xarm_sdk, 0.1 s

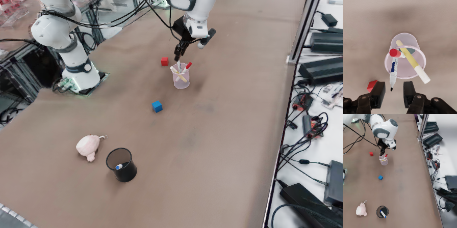R 487 180 151, -42 4 -91, -8 -100 -1, 30. Camera 902 -625 751, -36 57 -74, 90 43 -11
arm.set_servo_cartesian([486.9, 179.7, 151.4, -179.6, 24.7, -4.3])
arm.set_gripper_position(399)

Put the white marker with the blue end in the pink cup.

arm.set_servo_cartesian([498.4, 155.6, 198.5, -180.1, 23.8, -6.8])
arm.set_gripper_position(390)
